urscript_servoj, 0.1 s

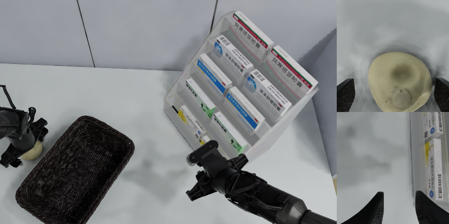R joints 45 75 -37 -28 31 30, 243 -135 149, 47 18 -86, 55 -82 13, 34. L joints 6 114 -59 15 34 -63, 345 381 21, 7 16 -98, 87 -50 -2, 85. Camera -20 -7 897, 50 -3 -86, 1 -100 4
servoj([0.7871, 1.3146, -0.6499, -0.4954, 0.5424, 0.5161]) # right
rq_move(167) # right
servoj([0.1019, 1.9963, -1.0348, 0.2582, 0.5942, -1.1065]) # left
rq_move(38) # left

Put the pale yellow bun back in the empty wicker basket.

rq_move(166) # right
servoj([0.1126, 2.0189, -1.0477, 0.2384, 0.5685, -1.0893]) # left
rq_move(43) # left
